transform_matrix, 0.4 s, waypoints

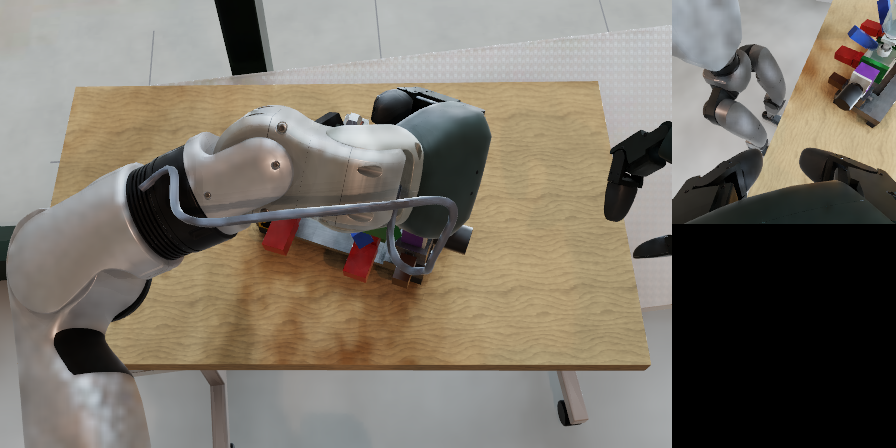R 280 -215 254, -33 60 -73, 92 37 -11, 29, tips -26 59 124, -24 94 121, -53 37 50. L 297 1 327, 52 53 -67, 6 -80 -59, 11, tips 16 72 117, 19 91 115, 49 35 47. Camera 1 3 803, 46 3 -89, 1 -100 -3
right matrix: -0.203 0.921 -0.332 0.280 0.705 0.373 0.604 -0.215 0.680 -0.111 -0.725 0.254; gripper: 0.029; thumb: -0.026 0.059 0.124; index: -0.024 0.094 0.121; middle: -0.053 0.037 0.050
left matrix: 0.851 0.063 0.522 0.297 -0.267 -0.804 0.531 0.001 0.453 -0.591 -0.667 0.327; gripper: 0.011; thumb: 0.016 0.072 0.117; index: 0.019 0.091 0.115; middle: 0.049 0.035 0.047

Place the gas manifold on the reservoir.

right matrix: -0.189 0.922 -0.337 0.279 0.718 0.364 0.593 -0.219 0.670 -0.130 -0.731 0.249; gripper: 0.035
left matrix: 0.936 0.161 0.313 0.325 0.032 -0.924 0.381 0.009 0.351 -0.346 -0.870 0.342; gripper: 0.000; middle: 0.049 0.035 0.046
